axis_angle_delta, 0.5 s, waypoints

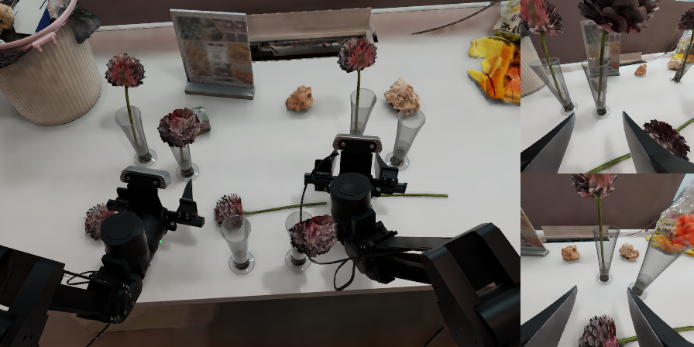R 516 -156 82, 95 -16 -25, -16 -99 3, 69. L 464 179 82, 96 -21 -19, -22 -98 0, 70. Camera -7 -16 849, 53 4 -84, 1 -100 -4

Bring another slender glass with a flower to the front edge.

right position: 1.8 -0.1 0.5; rotation: 0.13 -0.23 -0.96 3.0; gripper: 7.0
left position: 0.4 -0.1 -0.1; rotation: 0.23 -0.27 -0.94 0.3; gripper: 7.0
